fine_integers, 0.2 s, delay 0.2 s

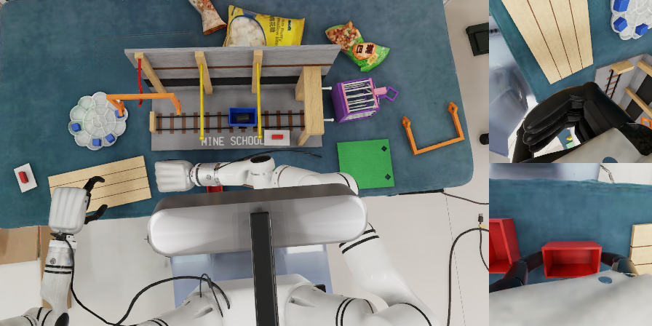R 329 176 29, 0 0 -100, -2 100 0, 70, tips -1 87 132, -12 148 148, -18 70 92, -34 75 80, -51 77 69. L 298 354 140, 30 -51 -81, 91 -10 40, 60, tips 1 88 129, 16 140 147, 20 69 88, 37 74 78, 53 78 69. Camera 193 3 1127, 15 -1 -99, -10 -100 0
32852,17612,2869,-374,31405,67,6957,-100,8705,13225,-1164,14753,14776,-1790,6960,9233,-3433,7454,8038,-5051,7692,6906,29763,35433,13978,19590,15829,-1235,5975,66,8818,12898,1615,14008,14731,2048,6881,8762,3709,7385,7777,5317,7760,6927

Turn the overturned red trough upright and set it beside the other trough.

32885,17627,2893,-362,31409,82,9122,-105,8639,13274,-1168,14709,14782,-1790,6960,9233,-3433,7454,8038,-5051,7692,6906,29894,35414,14109,19569,15800,-1166,6649,63,8837,12881,1619,13949,14731,2048,6881,8761,3709,7385,7777,5316,7760,6926
